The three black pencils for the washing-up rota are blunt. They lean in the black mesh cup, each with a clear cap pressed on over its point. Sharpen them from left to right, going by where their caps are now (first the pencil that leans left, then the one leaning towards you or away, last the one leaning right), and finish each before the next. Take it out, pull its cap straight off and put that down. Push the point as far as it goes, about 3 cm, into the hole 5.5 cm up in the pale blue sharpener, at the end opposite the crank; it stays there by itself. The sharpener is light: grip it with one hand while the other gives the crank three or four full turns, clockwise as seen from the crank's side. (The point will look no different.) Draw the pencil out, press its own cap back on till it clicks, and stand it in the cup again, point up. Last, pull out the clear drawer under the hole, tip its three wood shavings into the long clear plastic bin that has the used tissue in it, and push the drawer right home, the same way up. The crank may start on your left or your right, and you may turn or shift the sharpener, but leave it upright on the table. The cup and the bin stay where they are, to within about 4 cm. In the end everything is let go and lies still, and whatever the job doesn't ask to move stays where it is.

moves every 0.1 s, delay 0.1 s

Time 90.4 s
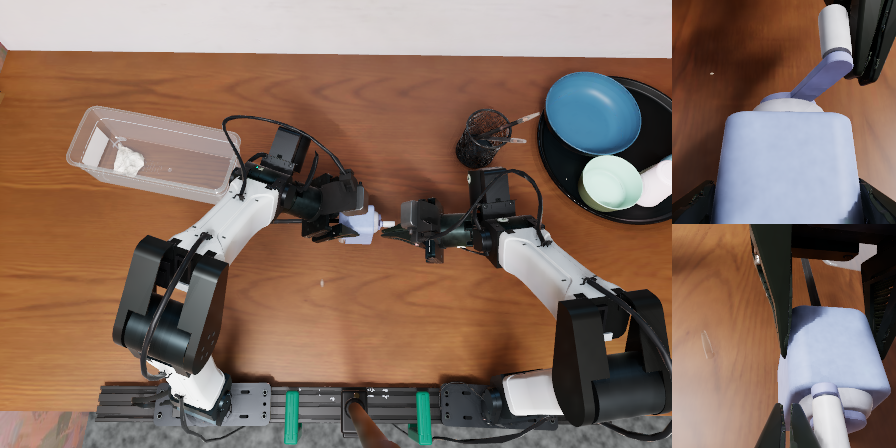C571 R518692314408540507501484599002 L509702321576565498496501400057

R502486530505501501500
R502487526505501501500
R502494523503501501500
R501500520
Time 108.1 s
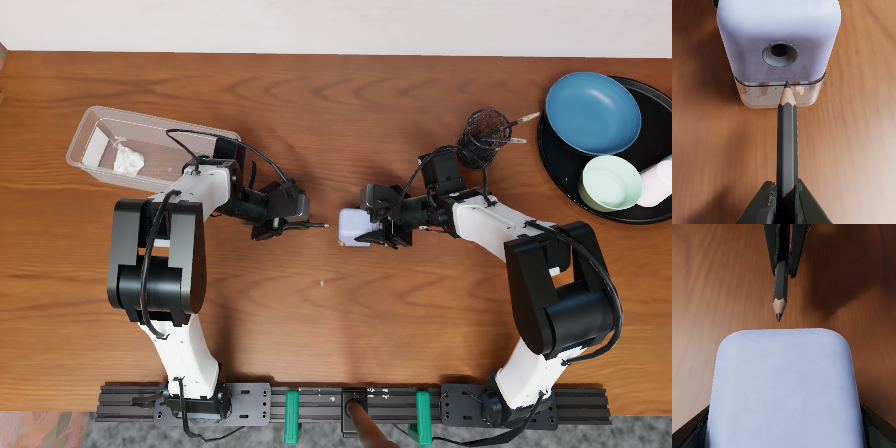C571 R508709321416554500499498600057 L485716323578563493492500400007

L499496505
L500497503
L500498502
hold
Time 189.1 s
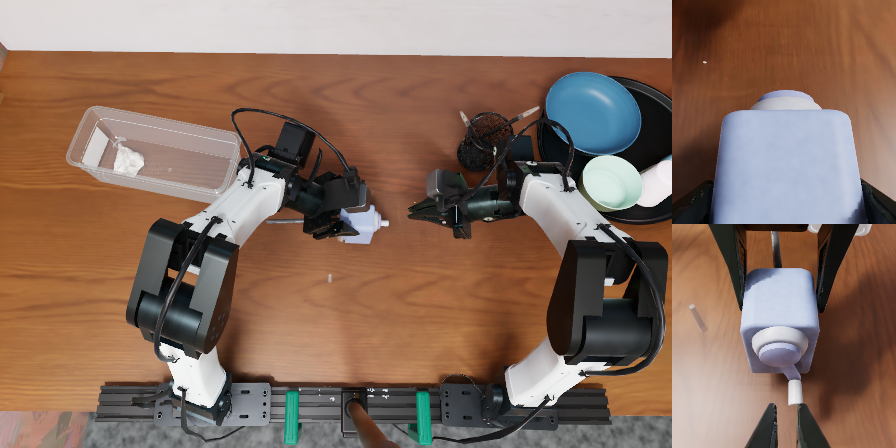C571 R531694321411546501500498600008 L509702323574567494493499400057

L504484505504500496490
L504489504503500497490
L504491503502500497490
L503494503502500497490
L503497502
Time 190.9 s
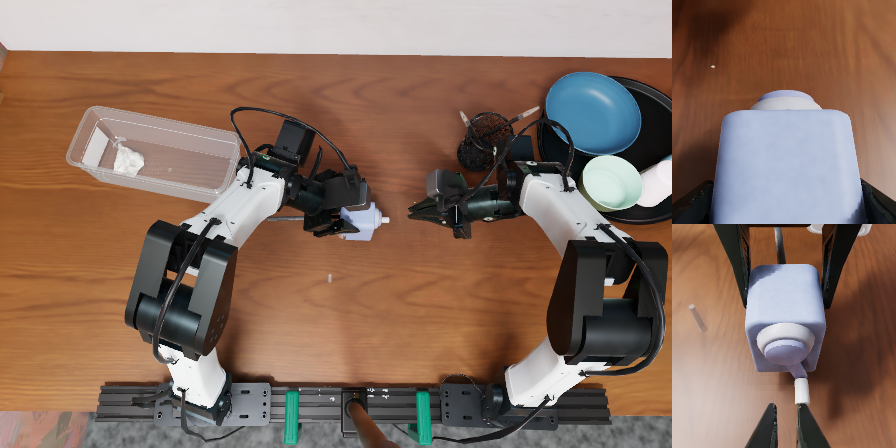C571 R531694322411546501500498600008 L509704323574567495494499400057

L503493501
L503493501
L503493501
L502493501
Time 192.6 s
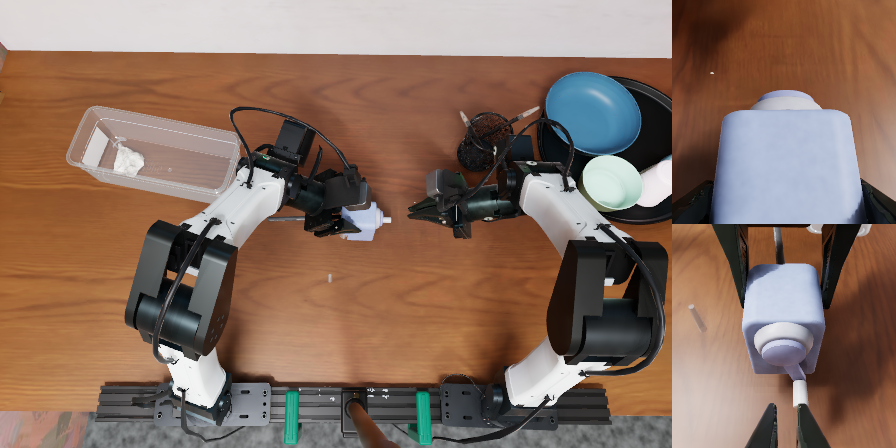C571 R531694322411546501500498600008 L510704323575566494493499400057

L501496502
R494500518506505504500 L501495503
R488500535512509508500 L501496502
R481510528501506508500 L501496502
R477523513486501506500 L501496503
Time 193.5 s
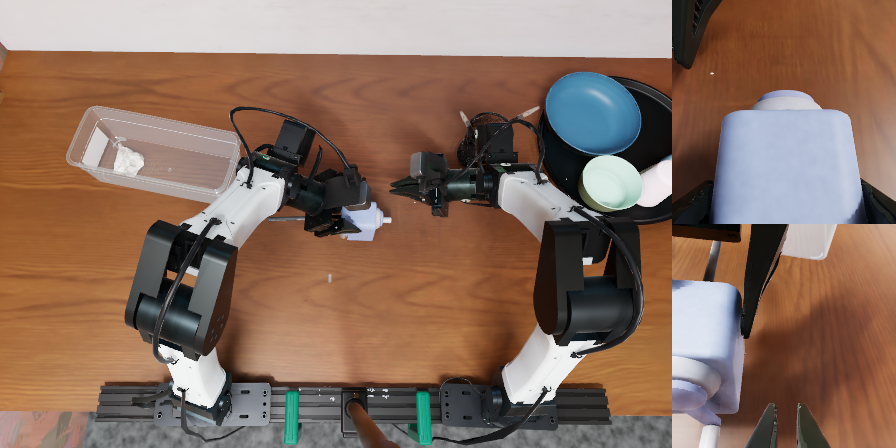C571 R523696335408538509504487599008 L510704323575566494493499400057

R503514492496501498500 L501496503
R503514493496501498500 L501496502
R502514493496501498500 L501496502
R502514492495501498500 L501496502
R503514492495501498500 L501496502
R502514492495501498500 L501496502
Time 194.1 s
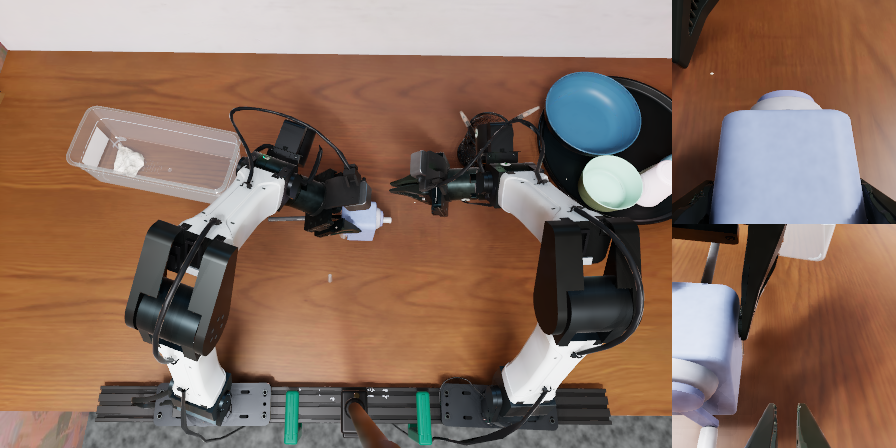C571 R523696335408538509504486599008 L510703323575566494493499400057

R502514492495501498500 L501496502
R503514492495501498500 L501496502
R502514492495501498500 L501496502
R503514492495501498500 L500497502
R503514492495501498500 L500498501
R502514492495501498500
R502514492495501498500
R503514492495501498500
R503514492495501498500
R502514492495501498500
R502514492495501498500
R503514492495501498500
R502514492495501498500
R502514492495501498500
R503514492495501498500
R502514492495501498500
R502514492495501498500
R503514492495501498500
R503514492495501498500
R503520489494501497500
R504524486492501497500
R505528484491501496500
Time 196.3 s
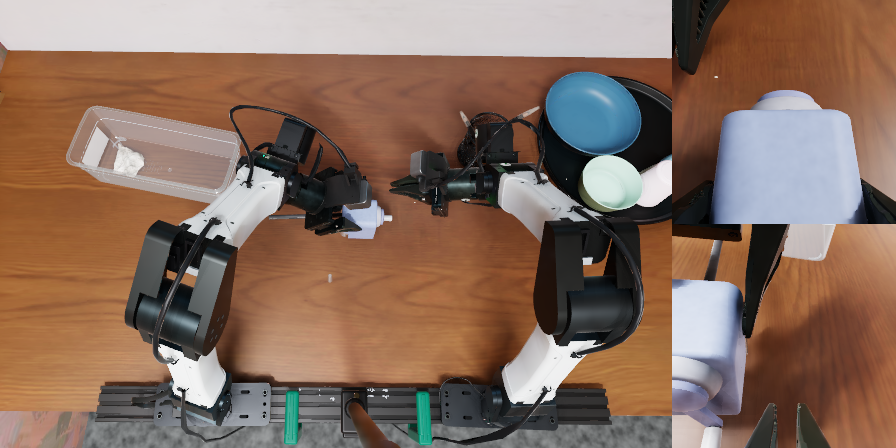C571 R523697335408538509505487599008 L510703323575566494493500400057

R504526486491501496500
R504523488492501496500
R504520489493501497500
R502512493496501498500
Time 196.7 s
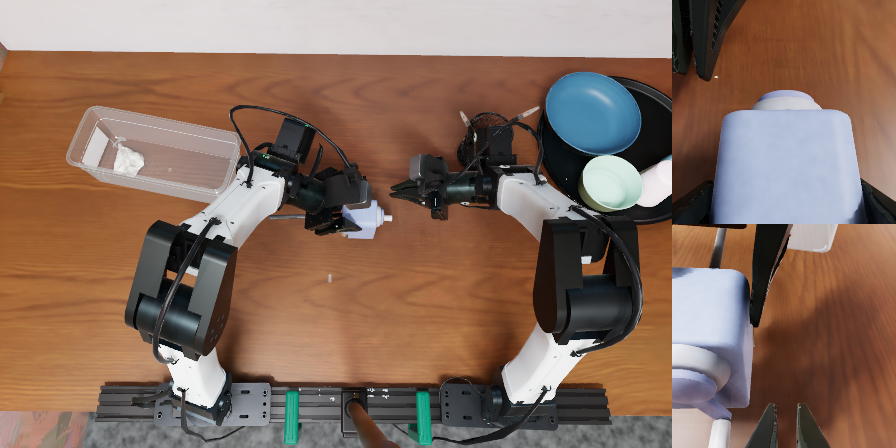C571 R524699334409539509505489599008 L510703323575566494493500400057

R501505497499500499500
R501505497
R501505497
R501505497
R501506497
R501505497
R501505497
R501505497
R501505497
R501505497
R501505497
R501505497
R501505497
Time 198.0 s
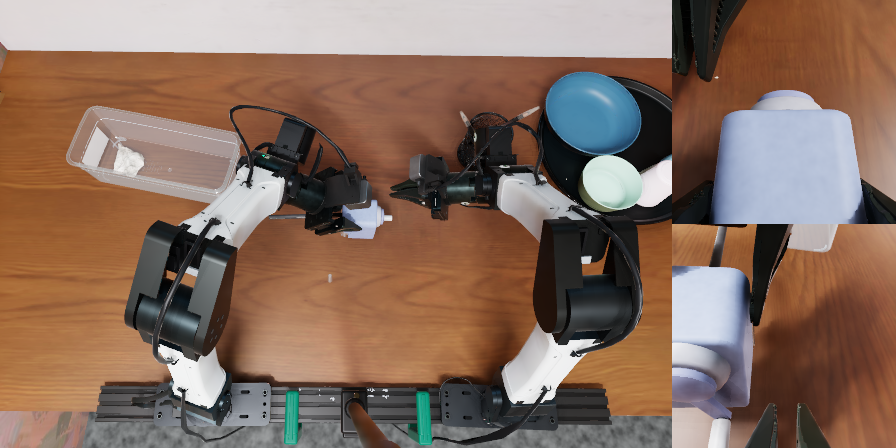C571 R524699334409540509504488599008 L510703324575566495493500400057

R501505497
R501504497
R501504497
R501503498
R501502499
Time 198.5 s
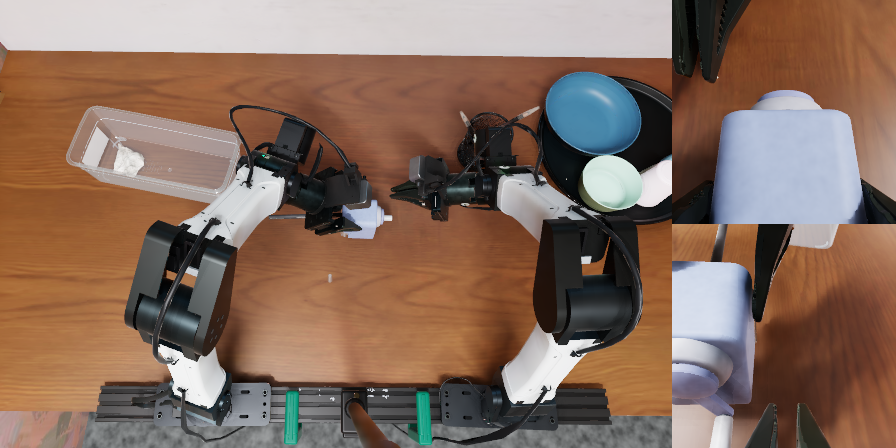C571 R524699333409540508504489599008 L510703324575566495493500400057

R500502499
R500502499
R501502499
R501502499
R500502499
R500502499
R501502499
R500502499
R494515503497499500500
R487528507495497500500
R486529509495496500500
R491525499494498500500
R496518490494499500500
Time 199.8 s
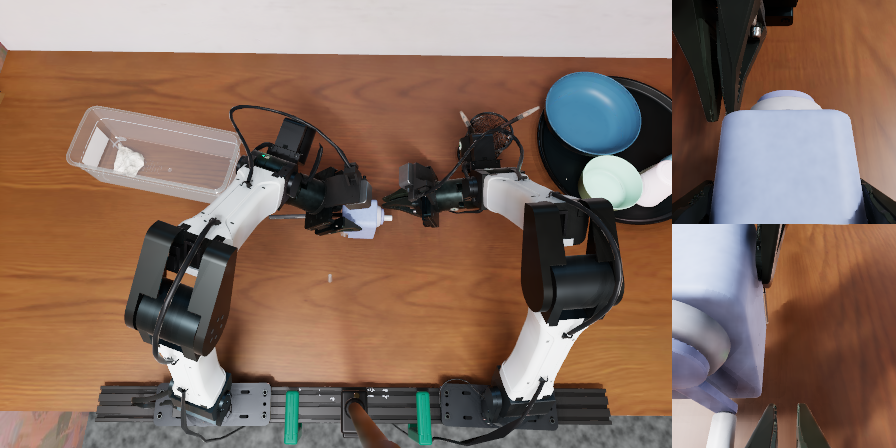C571 R521710332409541501501498600008 L510703324575566495493500400057

R499517486493500500500
R498516474492499500500
R498510467492499500500
R497505465493498500500
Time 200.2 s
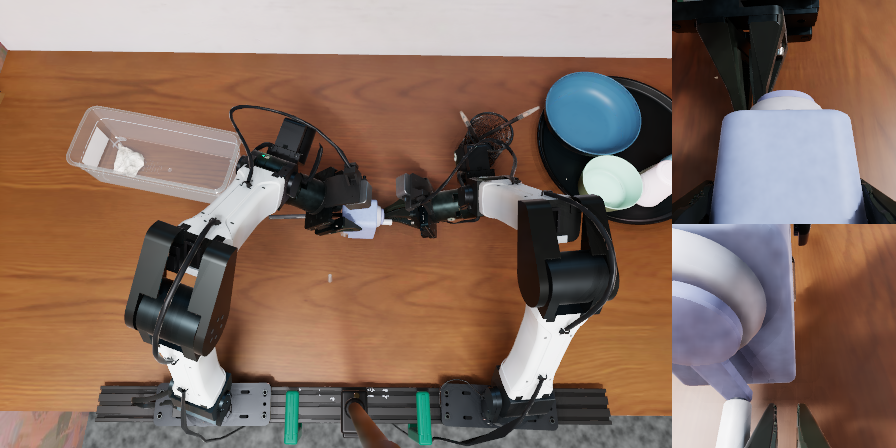C571 R520716324409542497500508600008 L510703323575566495493500400057

R497498468496498500500
R497483475502499501500
R497473478506499501500
R498459485513499502500
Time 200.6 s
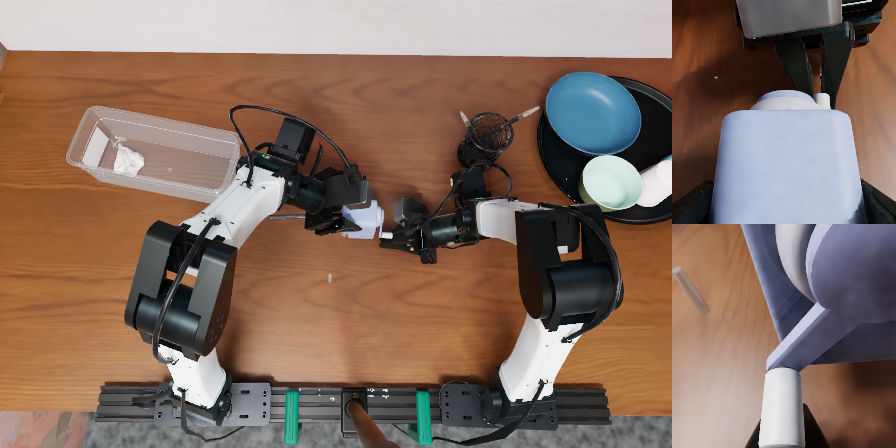C571 R520715313410543493498513599008 L510703323575566495493500400057

R498451489517499503500
R500446503520500504500
R501445514521501504500
R502460525516502503500
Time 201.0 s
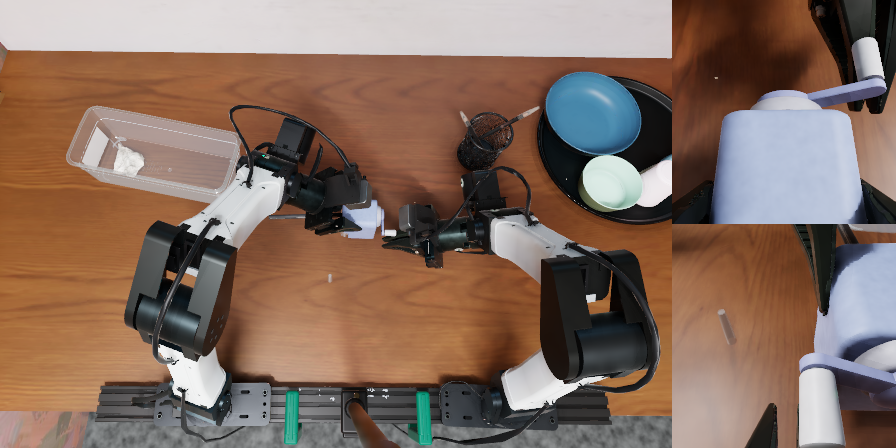C571 R520700311409542500497494600008 L510703323575565495493500400057

R502470534512502503500
R502474544511503503500
R504476547510503503500
R505482536507503502500
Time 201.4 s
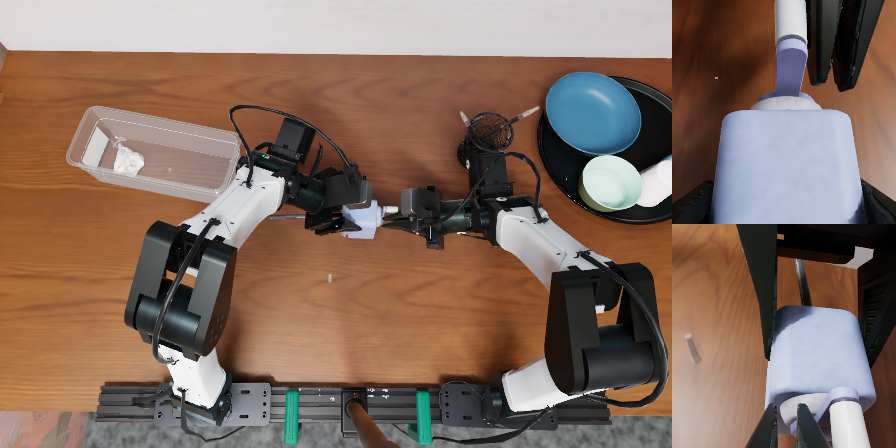C571 R519694321409540505498483598008 L510703323575565495493500400057

R505488533505503502500
R504493531503502502500
R504496529502502502500
R504499523501502502500
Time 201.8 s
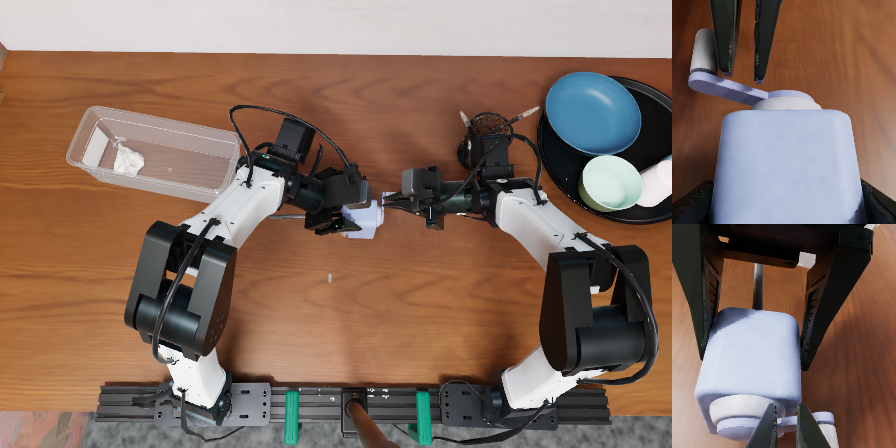C571 R519693328409540507499481598008 L510703324575566495493500400057

R505501518500502501500
R505502517
R505501517500502501500
R504501516
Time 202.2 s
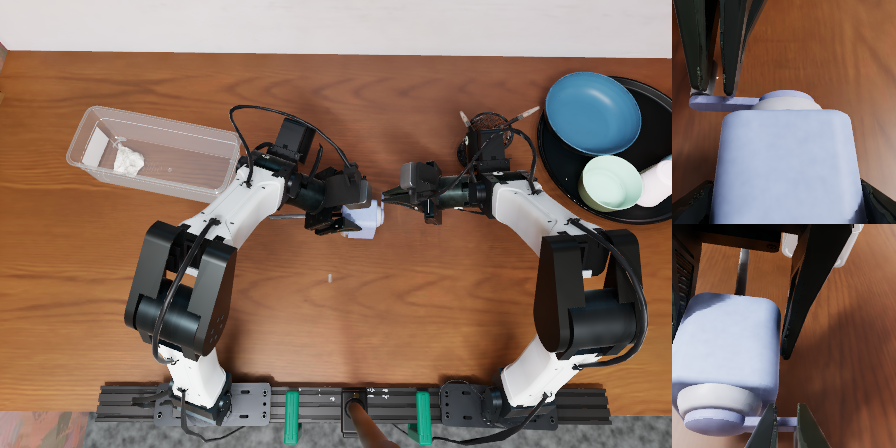C571 R520696330409540507500483599008 L510703324575566495493500400057

R504500515500502502500
R505501515
R505500516500502501500
R504497515
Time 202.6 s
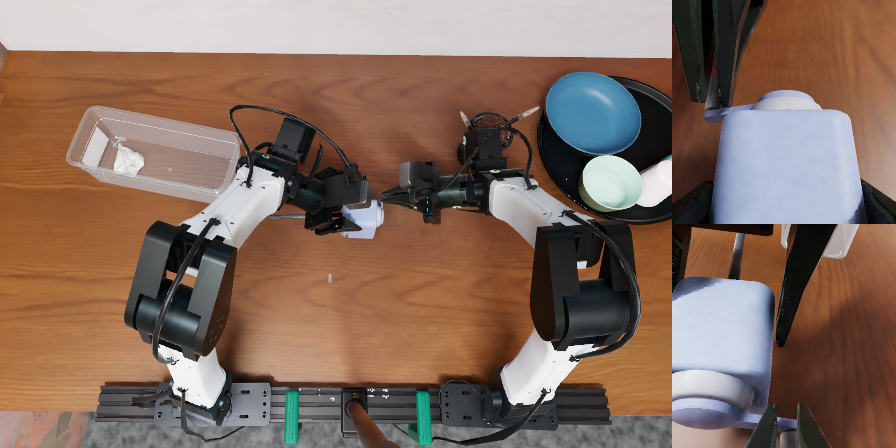C571 R520699332409541506500486599008 L510703324575566495493500400057

R504494513
R504493511
R504494511
R504493511
R504493511
R504493511
R504494511
R504494511
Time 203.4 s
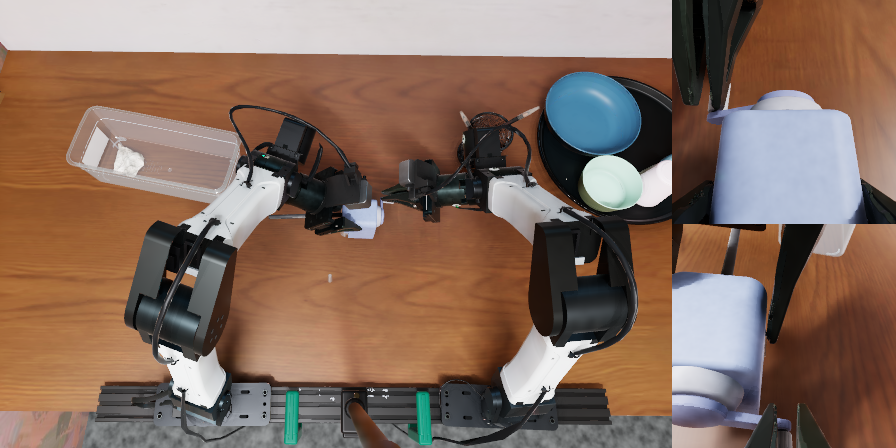C571 R520699333409541506500485599008 L510703324575566495493500400057

R504495508
R503496507
R503496507
R503496506
R503496506
R503497506
R503497506
R503496506
R503496506
R503496506
R503497506
R503497506
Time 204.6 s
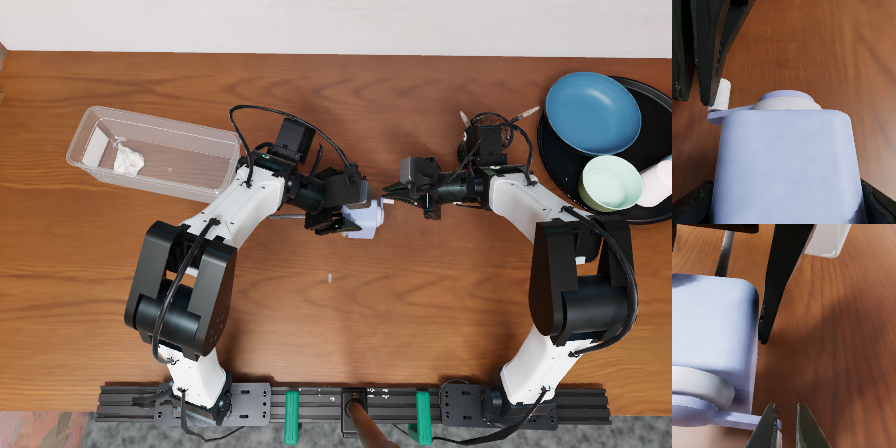C571 R520698334409540507501484599008 L510703324575566495493500400057

R502497505
R501497504
R501497504
R501497504
R501511505496501501500
R500525505491501501500
R498534494488500500500
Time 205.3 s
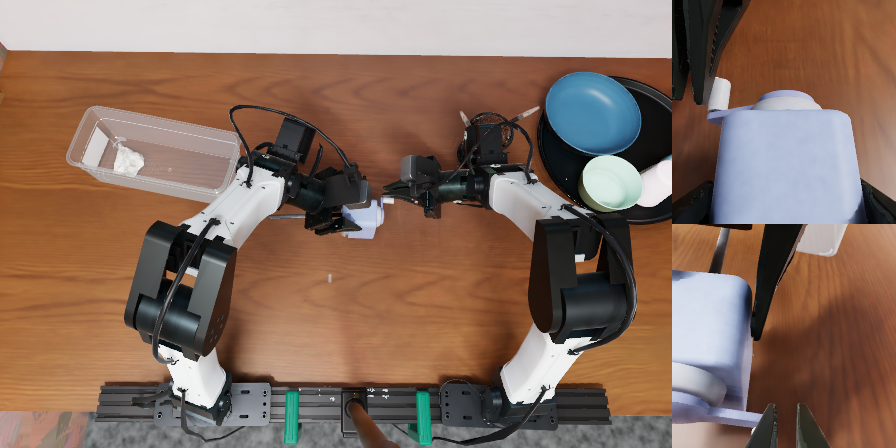C571 R520702335409541506501488599008 L510703324575566495493500400057

R496534483487499500500
R495526479489499500500
R496519468489498500500
R495514459490498500500
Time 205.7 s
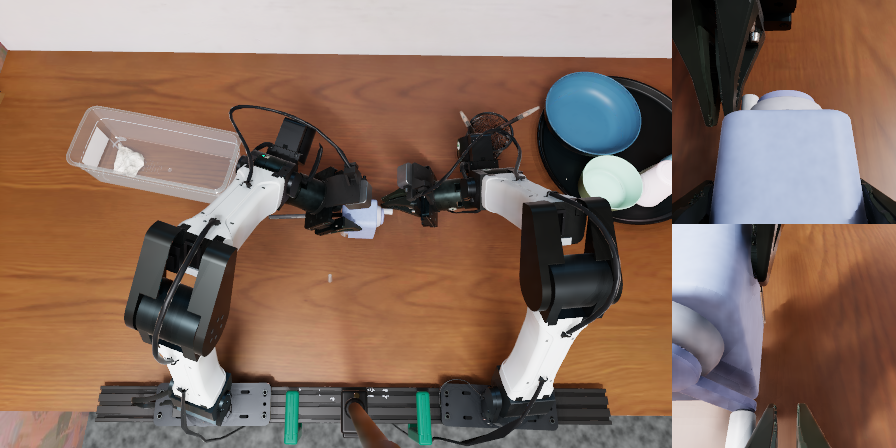C571 R521710331409542502501499600008 L510703324575566495493500400057

R494511454490497500500
R493506454491497500500
R494490462498497501500
R495480466502497501500
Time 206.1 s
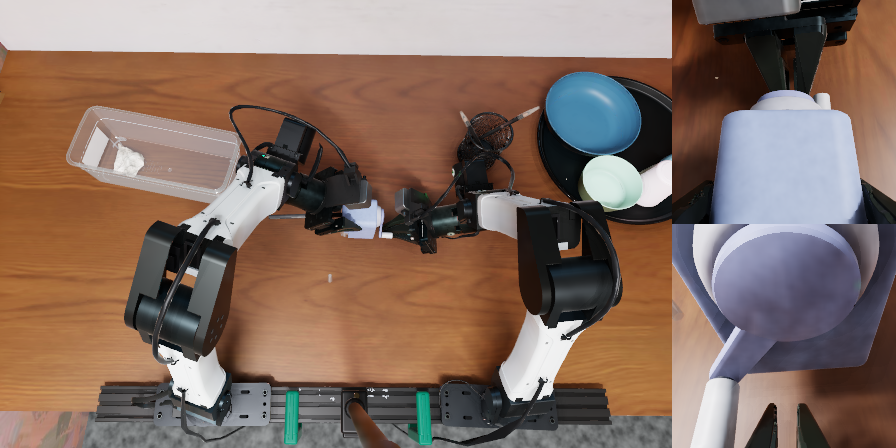C571 R520716317410543495500512599008 L510703324575566495493500400057

R495464473509497502500
R495455476514497502500
R495452483517498503500
R496454489517498503500
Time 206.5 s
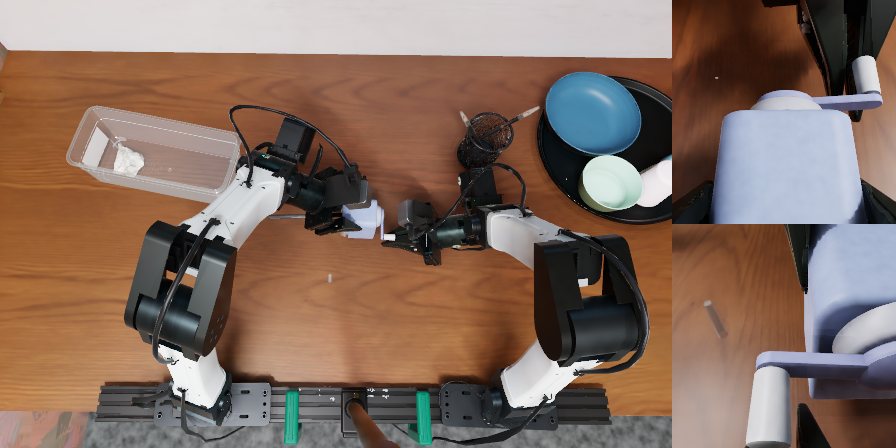C571 R520703312409542500499498600008 L510702323575565494493500400057

R498466505512499503500
R499475519510500502500
R500482524507501502500
R500482531508501502500
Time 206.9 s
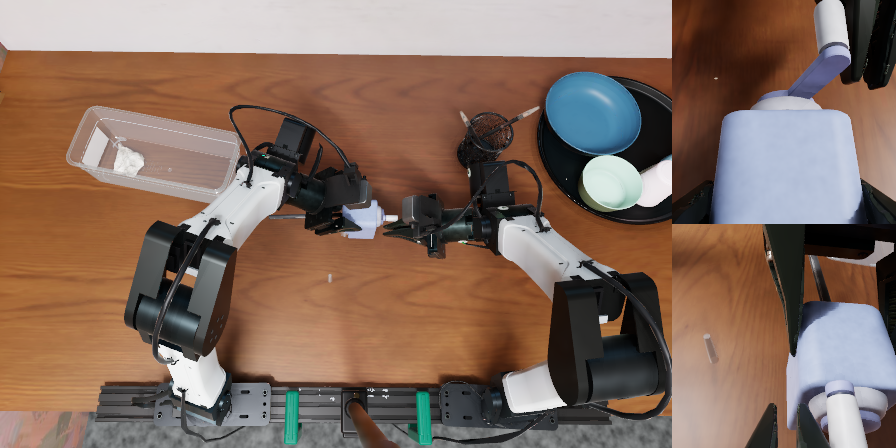C571 R519693316408540505499486599008 L510702323575565494493500400057

R502484534507502501500
R502486528506502501500
R502492526504501501500
R502499525
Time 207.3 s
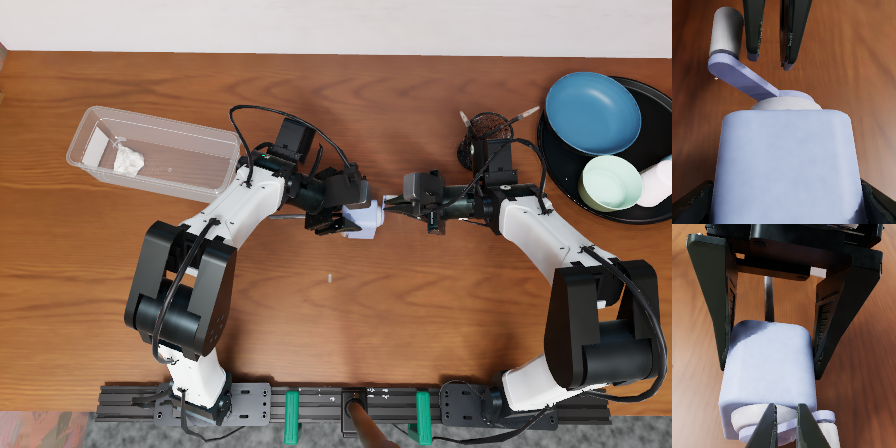C571 R519690325408539508500480598008 L510702323575565494493500400057

R502501521
R502505514500501501500
R501506509500501501500
R501508509499501501500
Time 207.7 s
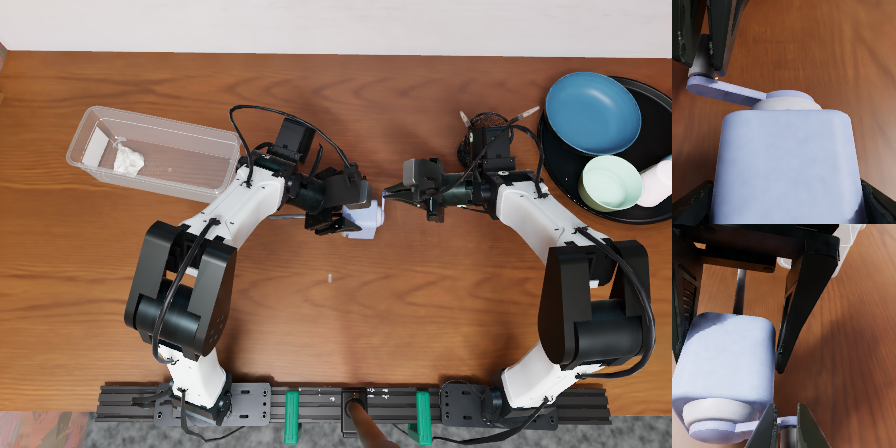C571 R520692330408539509501481598008 L510702323575565494493500400057

R501507508
R501505509499500500500
R501504508499500500500
R502504508
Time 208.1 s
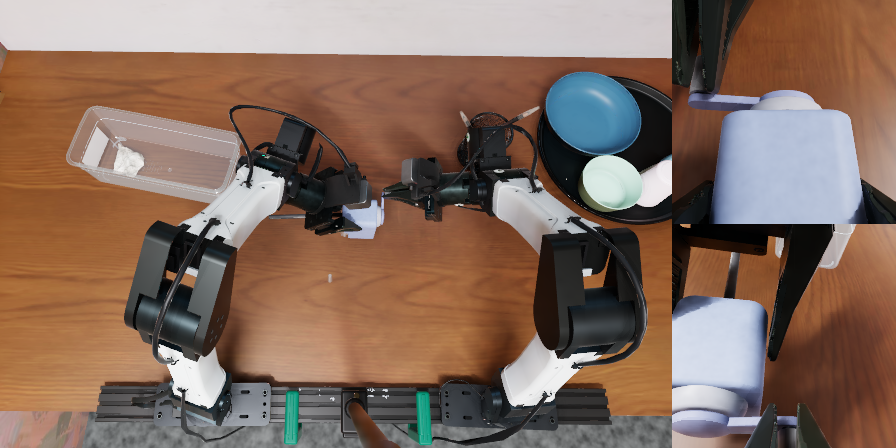C571 R520695332408540508501483599008 L510702323575565494493500400057

R502506506499501501500
R502504505
R501501504
R501498503
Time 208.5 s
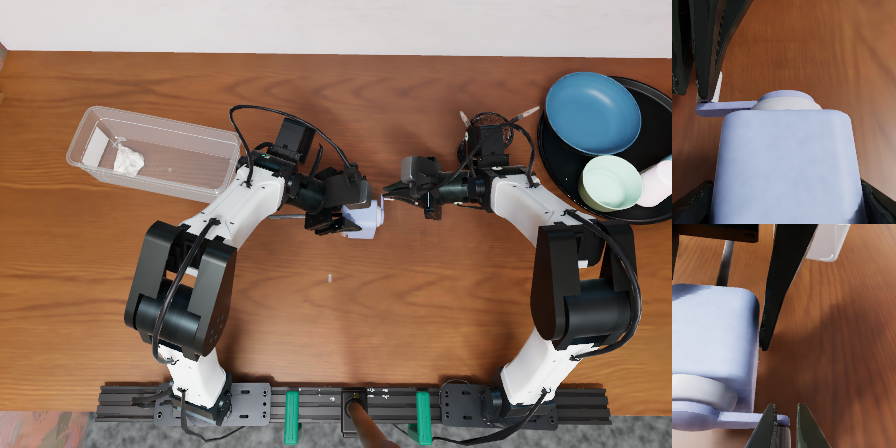C571 R520697333409540507501485599008 L510703323575566495493500400057

R501497503
R501498503
R501497503
R501497503
R500497503
R500497503
R501498503
R501498503
R501498503
R501498503
R501498503
R500498502
R500498501
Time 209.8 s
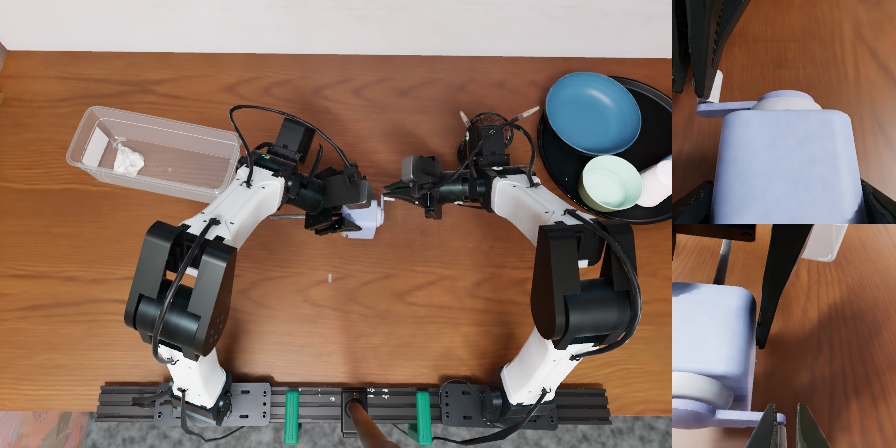C571 R520697334408539508502484599008 L510703323575566495493500400057

hold
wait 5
R499514502496500499500
R499529504492500499500
R500531503492500499500
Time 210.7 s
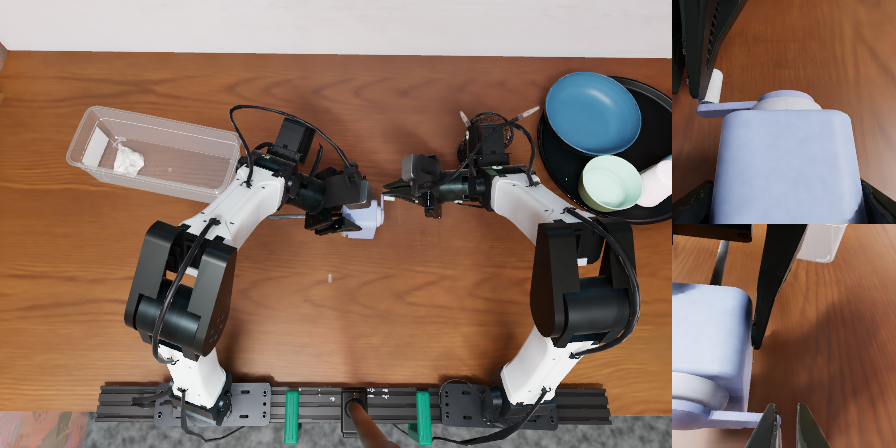C571 R520700335408539507502487599008 L510703323575566495493500400057

R498532490490499499500
R496528481490498499500
R495527476490498499500
R495523465489497499500
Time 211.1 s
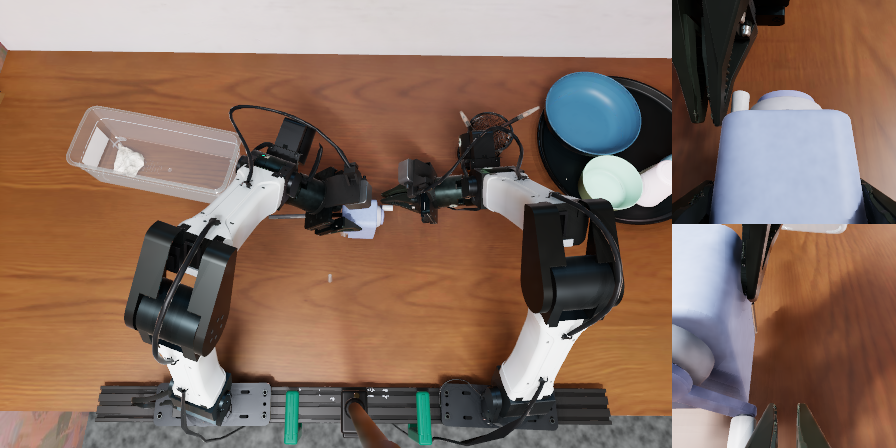C571 R520708333409540503502496600008 L510703323575566495493500400057

R495518456489497499500
R494514451490496499500
R493510449490496499500
R493494456497496499500
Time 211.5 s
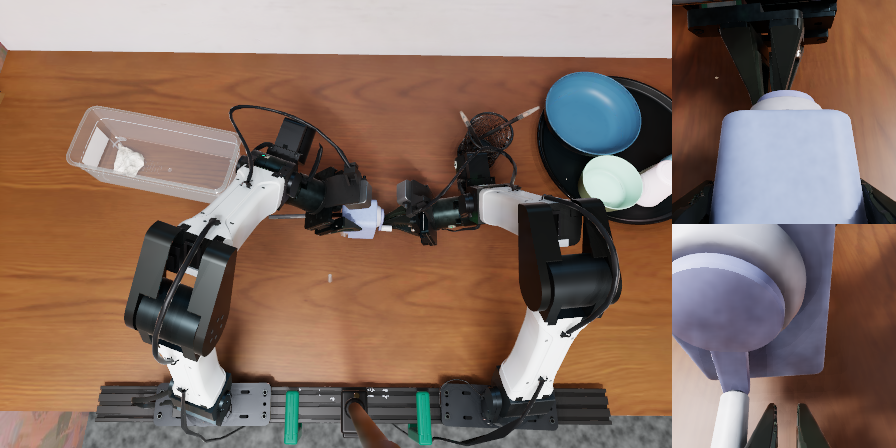C571 R520715321409541497501510600008 L510703323575566495493500400057

R494482461502496500500
R494467468509497500500
R495458472513497501500
R495455481515497501500
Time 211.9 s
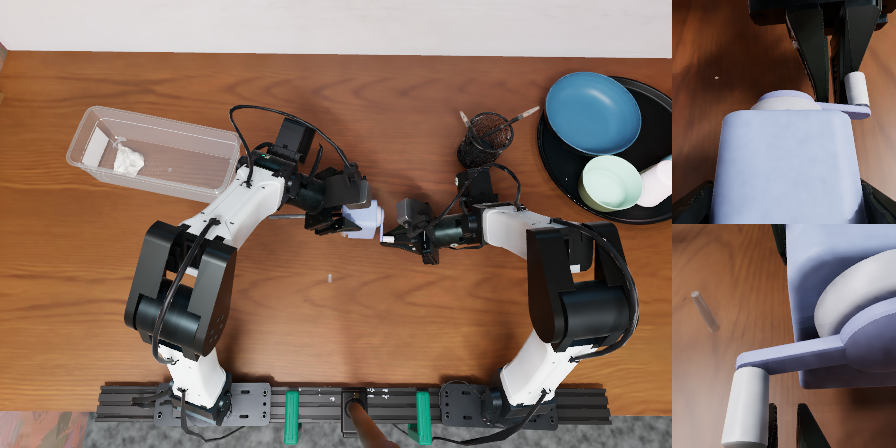C571 R520707312409541498499503600008 L510703323575566495493500400057

R496458488516498501500
R498470501512499501500
R500478513508500501500
R500487518505500501500
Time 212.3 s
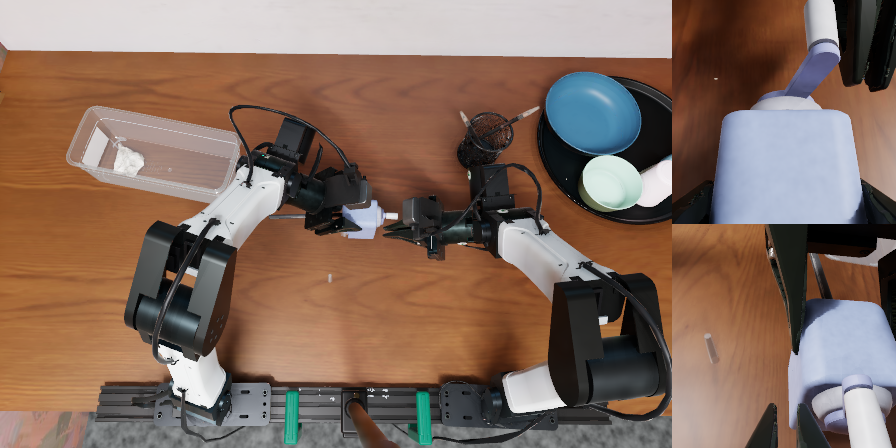C571 R519695314408540505499487599008 L510702323576565494493500400057

R500485527507500500500
R502488530506501500500
R502491524505501500500
R502497522503501500500
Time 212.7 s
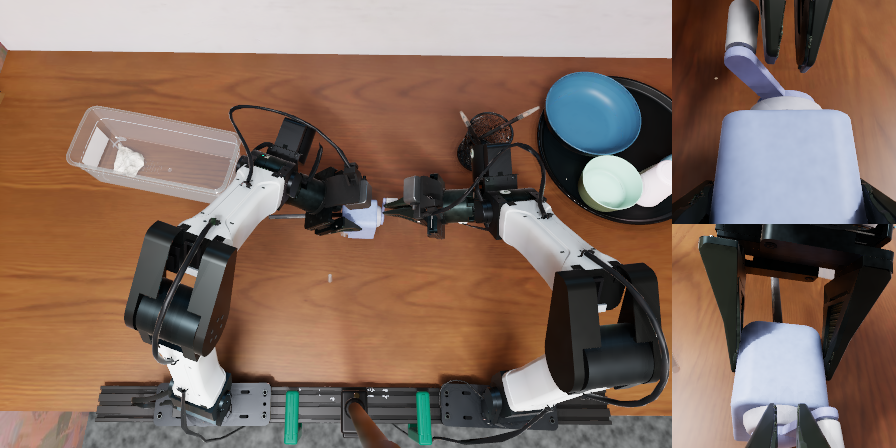C571 R520690324408538509501480598008 L510702323575566495493500400057

R501503520
R501504517
R501508511500500499500
R501510507499500499500
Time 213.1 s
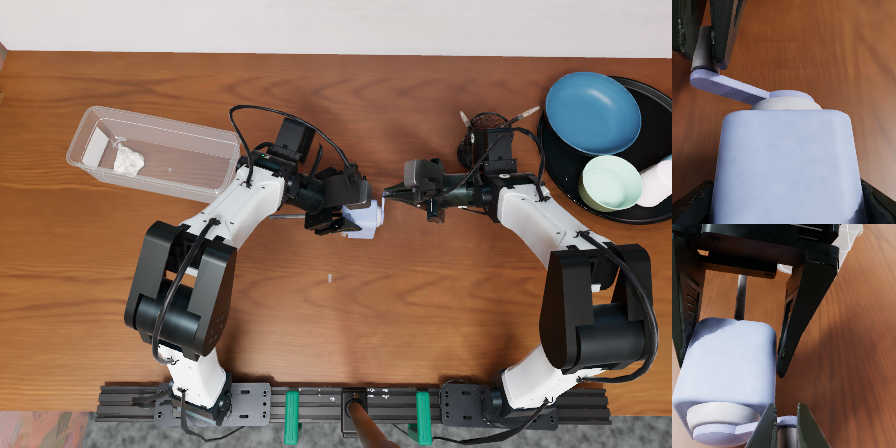C571 R520691330408538509502480598008 L510703324575566495493500400057

R501512506498500499500
R501511505
R501510504498500499500
R500509504
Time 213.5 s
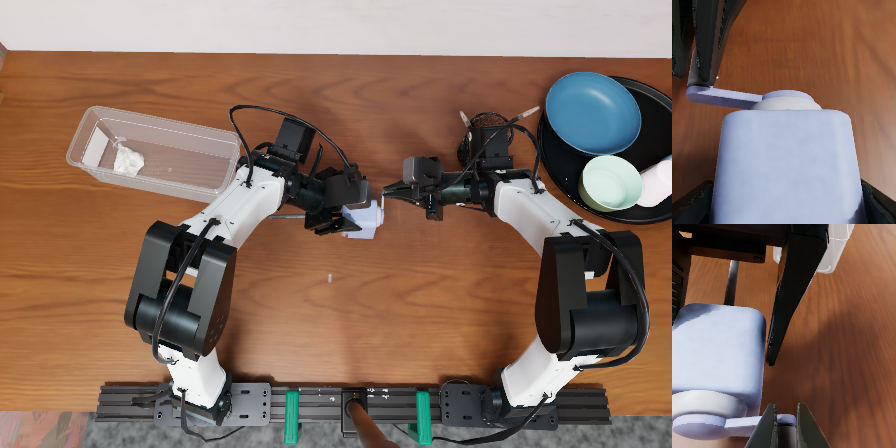C571 R520694332408538508502483599008 L510703324575566495493500400057

R500509505
R501509504499500499500
R501506503
R501503502
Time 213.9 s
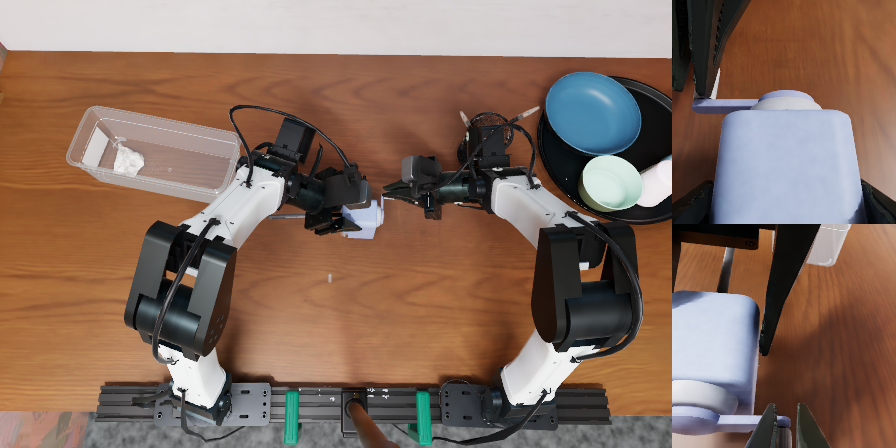C571 R520697333408539508502485599008 L510703324575566495493500400057

hold
hold
R500502500
R500502500
R500502500
R500502500
R500502500
R500502500
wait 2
R500516503497500499500
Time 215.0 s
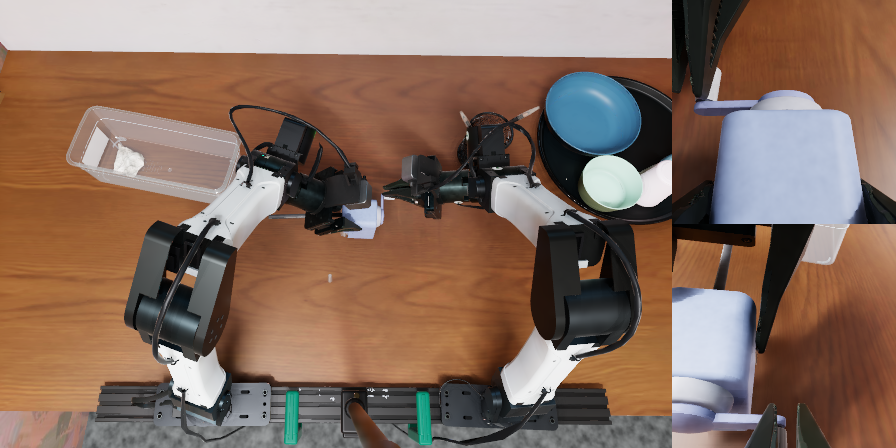C571 R520697333408539508502485599008 L510703324575566495493500400057

R500530506493500499500
R501542496488500499500
R501543484486500499500
R498533473487499499500
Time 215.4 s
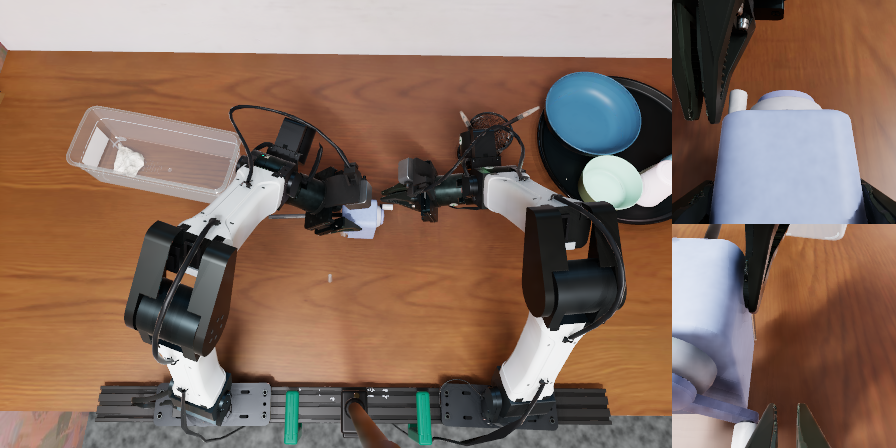C571 R520708334409540504502495600007 L510703324575566495493500400057

R495528463487497499500
R495519457489497499500
R495510456491497499500
R494504466494497499500
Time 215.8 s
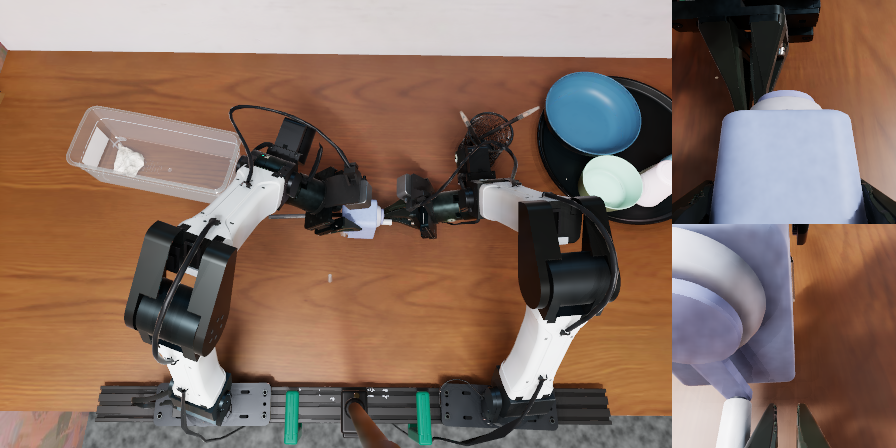C571 R520715324409542498501508600007 L510703324575566495493500400057

R495495481
R511492492502499501500
R527493495503500502500
R530467502510500500516
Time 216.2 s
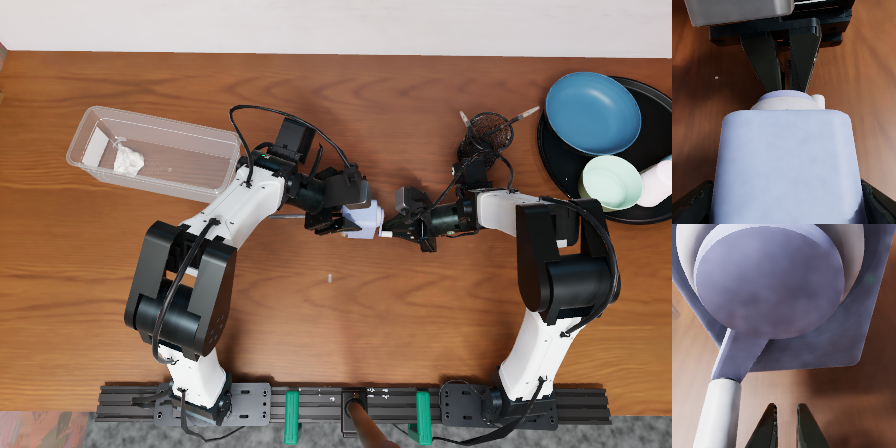C571 R523716319410542495501513599007 L510703324575566495493500400057

R525440511519499498516
R516422512523497497525
R513418513523497497518
R510445509517499497508
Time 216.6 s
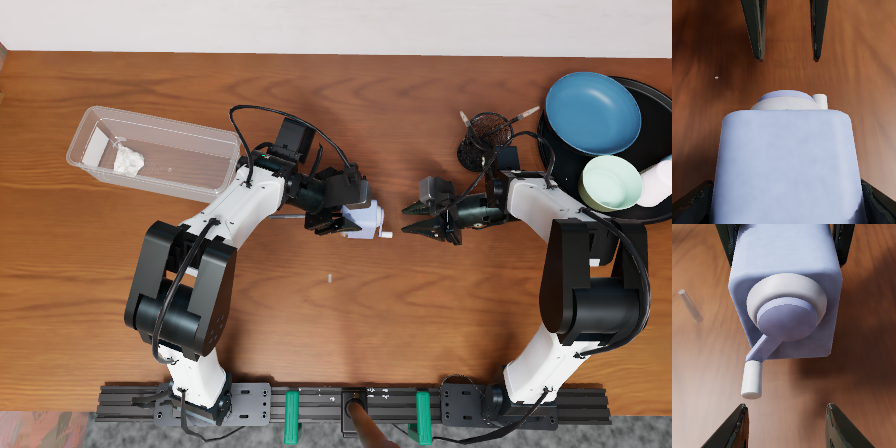C571 R530696323410544501501500600040 L510703324575566495493500400057

R507471505511500498500
R500500494501499499500
R496517488494498499500
R496516488494498500500
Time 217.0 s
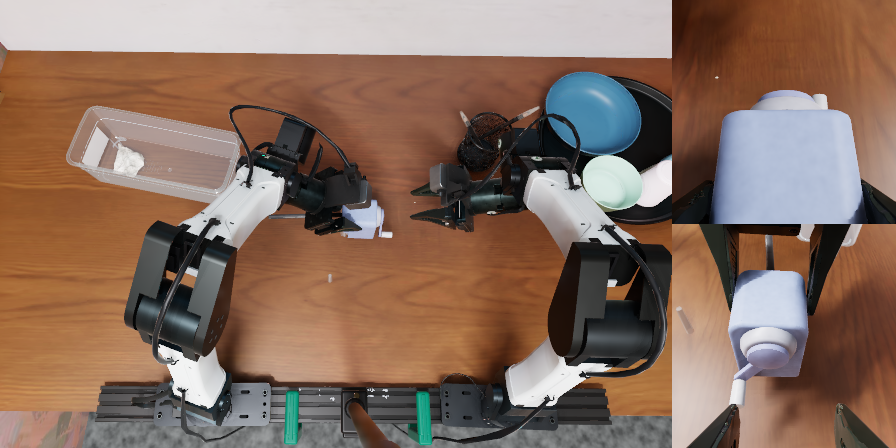C571 R532691324411545504500492600040 L510703324575566495493500400057

R497514488494499500500
R498509488496499500500
R498507489496499500500
R497506489496499500500
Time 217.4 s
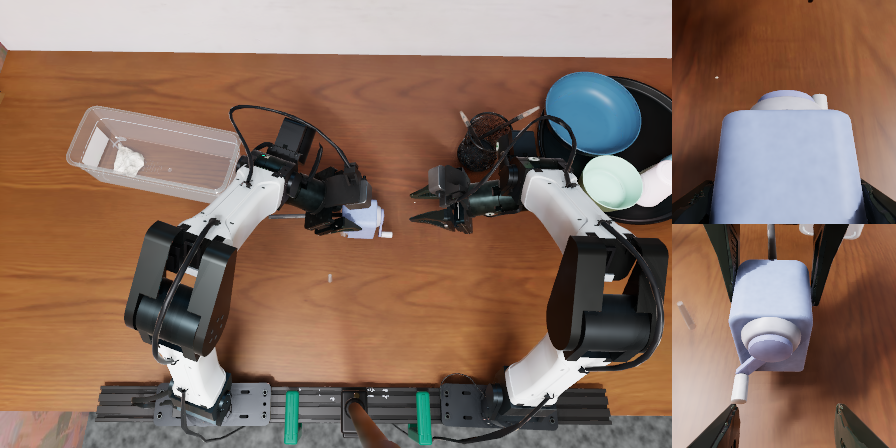C571 R532693324411545502500494600040 L510703324575566495493500400057

R497506489496499500500
R498506489496499500500
R498506489496499500500
R497506490496499500500
R497506490496499500500
